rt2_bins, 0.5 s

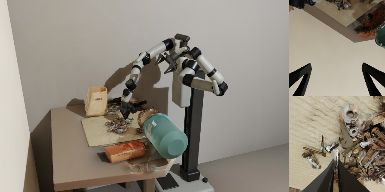R 471 81 23, -1 1 -100, 91 42 -1, 6. L 279 255 419, 79 -1 -61, -32 84 -44, 89. Camera 918 1698 806, -32 -88 -34, -94 34 0

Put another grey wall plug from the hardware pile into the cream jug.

0 128 127 136 128 128 128 255 128 128 128 128 128 128 2
